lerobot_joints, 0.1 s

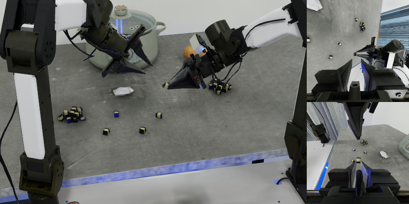R joints 23 90 51 -11 -50 -42, 289 -44 125, 8 87 -49, 99 -11 -4, 12. L joints -26 94 76 -43 40 -38, 297 26 180, 2 -74 -67, 2 -67 74, 26. Camera -756 208 748, 83 -16 -53, -19 -98 0
{"right_j1.pos": 22.6, "right_j2.pos": 89.6, "right_j3.pos": 50.7, "right_j4.pos": -11.3, "right_j5.pos": -50.1, "right_j6.pos": -41.7, "right_grip.pos": 14, "left_j1.pos": -26.4, "left_j2.pos": 93.8, "left_j3.pos": 75.6, "left_j4.pos": -42.8, "left_j5.pos": 39.9, "left_j6.pos": -38.1, "left_grip.pos": 29}

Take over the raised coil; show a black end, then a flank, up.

{"right_j1.pos": 21.5, "right_j2.pos": 92.1, "right_j3.pos": 52.2, "right_j4.pos": -6.7, "right_j5.pos": -56.9, "right_j6.pos": -41.9, "right_grip.pos": 0, "left_j1.pos": -27.6, "left_j2.pos": 94.5, "left_j3.pos": 76.3, "left_j4.pos": -41.7, "left_j5.pos": 39.2, "left_j6.pos": -40.1, "left_grip.pos": 30}
